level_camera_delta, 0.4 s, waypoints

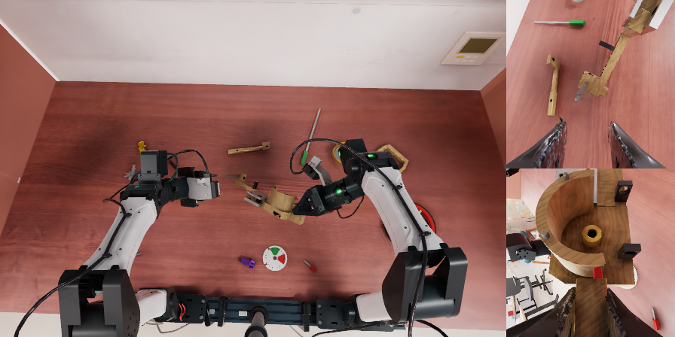R 113 754 193, -74 65 -19, 59 76 28, 20. L -116 791 279, 70 62 35, 9 41 -91, 32. Camera 934, -1 93 38, 100 1 0

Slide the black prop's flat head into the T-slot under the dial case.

R500500500500500500480 L423554506472448485499
